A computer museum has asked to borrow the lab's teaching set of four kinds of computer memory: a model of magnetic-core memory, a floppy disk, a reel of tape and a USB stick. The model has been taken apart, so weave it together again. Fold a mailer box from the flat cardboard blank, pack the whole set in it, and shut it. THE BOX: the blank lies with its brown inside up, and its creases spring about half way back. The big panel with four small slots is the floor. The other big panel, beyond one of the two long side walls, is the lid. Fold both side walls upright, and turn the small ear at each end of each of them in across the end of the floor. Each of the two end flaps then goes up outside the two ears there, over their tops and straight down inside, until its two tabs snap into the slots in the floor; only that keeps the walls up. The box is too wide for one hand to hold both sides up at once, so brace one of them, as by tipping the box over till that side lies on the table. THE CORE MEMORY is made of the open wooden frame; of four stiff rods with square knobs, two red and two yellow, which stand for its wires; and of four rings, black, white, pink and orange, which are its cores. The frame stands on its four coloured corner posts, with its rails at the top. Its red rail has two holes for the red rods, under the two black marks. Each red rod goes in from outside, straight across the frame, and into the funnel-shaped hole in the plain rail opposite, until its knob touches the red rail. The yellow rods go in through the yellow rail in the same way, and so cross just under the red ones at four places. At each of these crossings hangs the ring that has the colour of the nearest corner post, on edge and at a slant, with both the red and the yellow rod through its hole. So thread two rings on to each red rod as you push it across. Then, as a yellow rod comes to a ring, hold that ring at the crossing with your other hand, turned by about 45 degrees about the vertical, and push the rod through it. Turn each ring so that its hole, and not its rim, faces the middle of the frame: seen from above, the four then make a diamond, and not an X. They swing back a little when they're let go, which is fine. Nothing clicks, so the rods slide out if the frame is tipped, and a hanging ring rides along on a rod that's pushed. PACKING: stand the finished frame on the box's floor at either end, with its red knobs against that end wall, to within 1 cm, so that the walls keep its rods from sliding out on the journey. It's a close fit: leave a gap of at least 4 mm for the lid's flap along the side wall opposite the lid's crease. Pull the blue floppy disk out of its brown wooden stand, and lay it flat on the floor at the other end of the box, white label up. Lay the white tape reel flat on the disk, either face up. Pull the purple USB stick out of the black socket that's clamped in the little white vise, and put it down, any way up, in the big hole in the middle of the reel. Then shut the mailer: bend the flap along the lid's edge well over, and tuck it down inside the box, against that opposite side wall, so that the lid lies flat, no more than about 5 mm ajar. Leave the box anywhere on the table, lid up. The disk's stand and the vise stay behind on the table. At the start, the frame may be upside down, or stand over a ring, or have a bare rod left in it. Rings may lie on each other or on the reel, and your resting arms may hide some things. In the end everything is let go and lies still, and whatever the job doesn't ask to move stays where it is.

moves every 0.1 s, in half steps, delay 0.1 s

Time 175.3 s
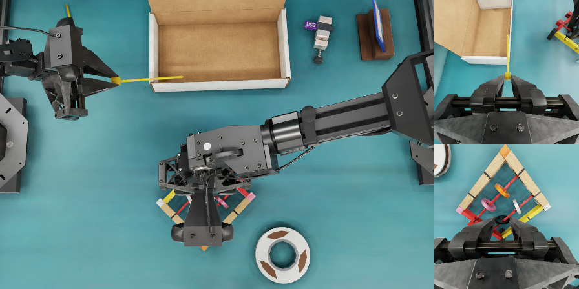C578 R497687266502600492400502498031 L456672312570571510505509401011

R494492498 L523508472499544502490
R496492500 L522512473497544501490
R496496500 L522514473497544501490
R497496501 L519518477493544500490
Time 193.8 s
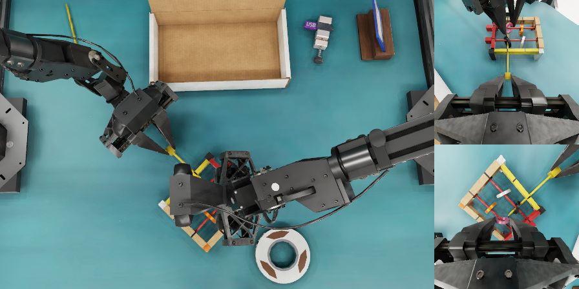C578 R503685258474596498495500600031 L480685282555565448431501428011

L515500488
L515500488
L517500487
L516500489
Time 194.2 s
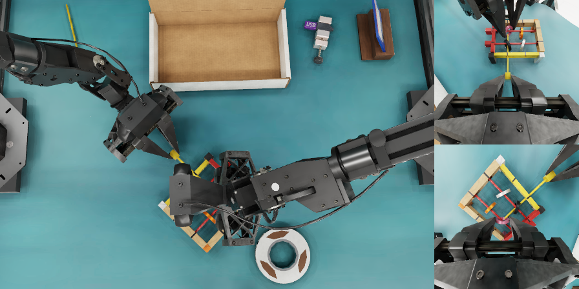C578 R503685258474596498495500600031 L482685280555565448431501428011

L516500489
L516500489
L516500486
L516500489
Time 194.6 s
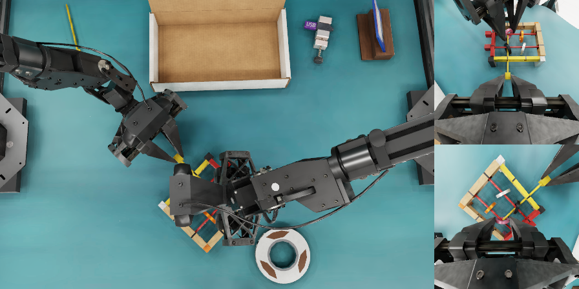C578 R503685258474596498495500600031 L484685278555565448431501428011

L511500493
L507500497
L504500500
L504500500
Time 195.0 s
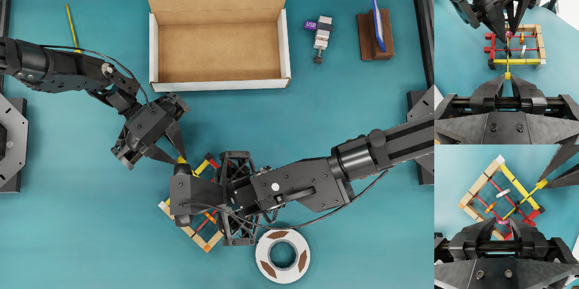C578 R503685258474596498495500600031 L485685277555565448431501428011

L504500500
L504500500
L503500499
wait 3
R500502500500500500514
R500502500500500500505 L501500498
R500502500
R498502499
R501474498500498500500
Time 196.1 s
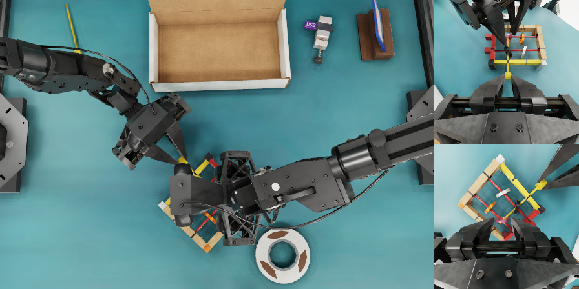C578 R504685258474597498495500600036 L486685277555565448431500428011

R504442493500496500500
R502438494
R501454487503484507500
R506476480508470510500
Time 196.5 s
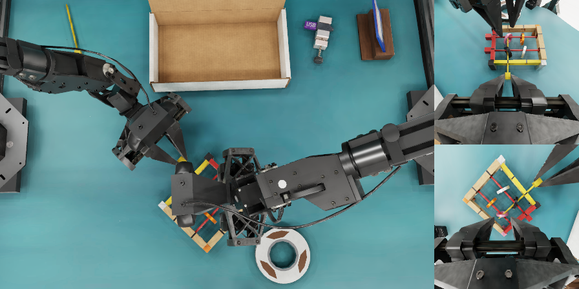C578 R505679258475597499493500600036 L486685277555565448431500428011

R513490475510462511500
R521502475511460509500
R522506473510460511500
R521506475510460511500
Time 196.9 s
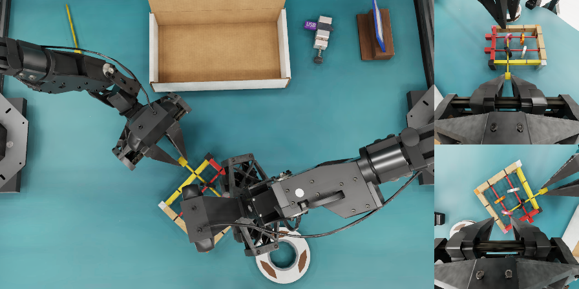C578 R507677255470595498473494596036 L486685277555565448431500428011

R522506476511460509500
R523508475511462509500
R523508475511462509500
R522508476511460509500
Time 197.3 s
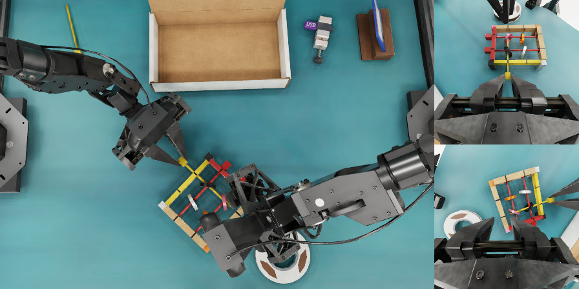C578 R511678251465594495448485584036 L486685277555565448431500428011

R522510476511460509500
R521510478509462508500
R516528482506474506500
R510544488502488504500
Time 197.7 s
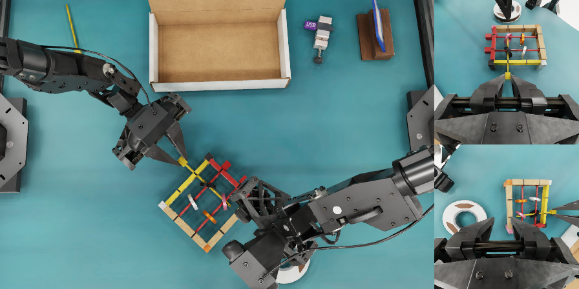C578 R515679247461592492431477568036 L486685277555565448431500428011

R506538494
R502538501
R498538503
R500532504
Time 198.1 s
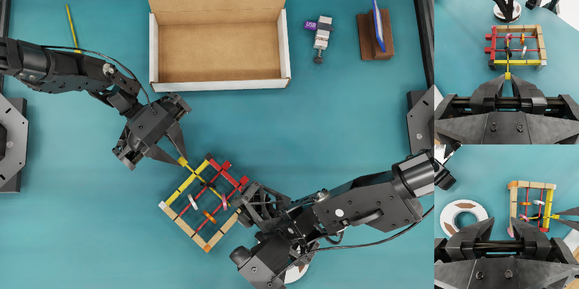C578 R515682246459591491429475565036 L486685277555565448431500428011

R500524507
R503520507 L501500498
R504520505 L503500499
R503520507502502494500 L504500498
R502520504502502494500 L502502497501502503490
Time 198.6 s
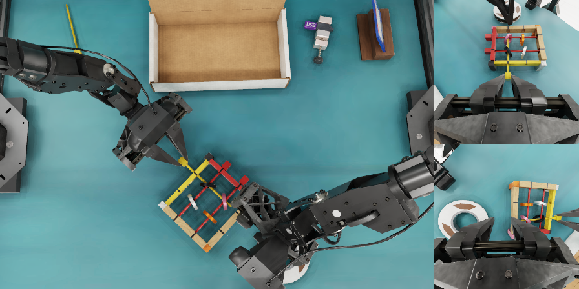C578 R515684246459591490428475565036 L486684277555565448431501428011

R501514506 L507502493
R498504503 L511502486
R496500502 L511502486
L513500487
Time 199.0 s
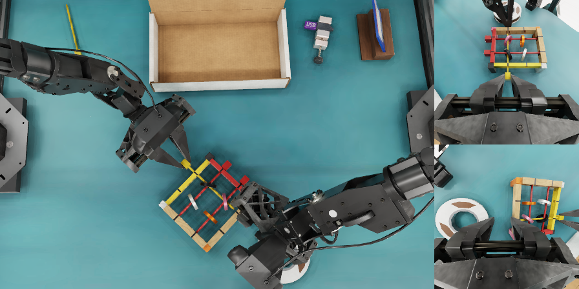C578 R516687246461592491428476565036 L488684275554566448431500428011

L511500490
L508502491
L511502490
R497498498 L511502490
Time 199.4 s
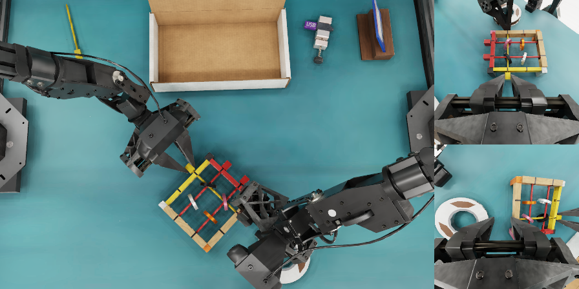C578 R516687247462592491428476565036 L490684273554566448430500428011

R497496498 L506500494
R497498498 L503500495
L502502497
L502500497
L502502497
L502500497
L502500497
L502500497
L502502497
L502500497
R502466511498500499500 L502500497
R506432520496500495500 L502500497
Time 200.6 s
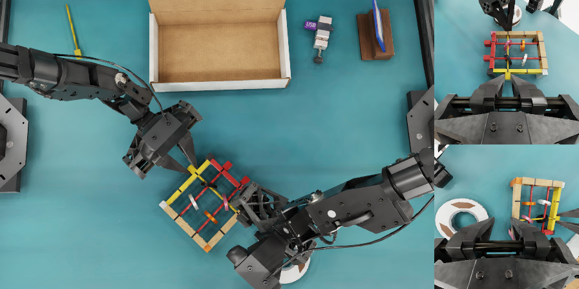C578 R516687246462592491428476565035 L491685273554566448431500428011

R503432547491504492500
R500448567489506488500
R499468568487506487500
R498484570485506486500
